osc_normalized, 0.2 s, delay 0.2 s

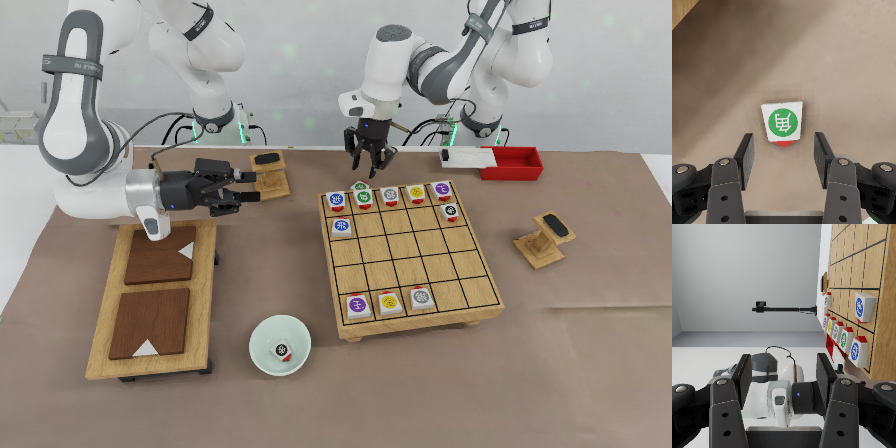R 516 -198 252, -8 100 0, 0 0 -100, 53. L 297 31 69, 16 -11 -98, -59 -81 0, 48. Camera 1052 -54 873, -59 1 -81, 0 100 2

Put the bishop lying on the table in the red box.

[0.000, 0.000, 0.000, 0.000, 0.000, 0.000, -0.19, -0.003, -0.004, -0.034, -0.009, -0.004, 0.021, -0.11]
